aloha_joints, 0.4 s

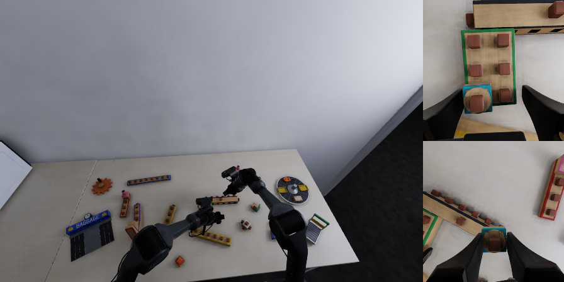R joints 18 118 -90 5 54 -16, 429 -146 101, 20 14 -97, 53 -85 -1, 30. L joints -51 121 -77 14 40 -63, 306 -8 29, 28 -4 -96, 3 -100 5, 80. Camera -40 7 971, 69 -4 -72, -3 -100 2
[-0.882, 2.111, -1.349, 0.248, 0.704, -1.095, 0.80, 0.312, 2.058, -1.564, 0.093, 0.939, -0.284, 0.31]

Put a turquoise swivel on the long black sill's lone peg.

[-0.884, 2.006, -1.356, 0.153, 0.871, -1.051, 0.47, 0.392, 2.071, -1.571, 0.020, 0.938, 0.015, 0.18]
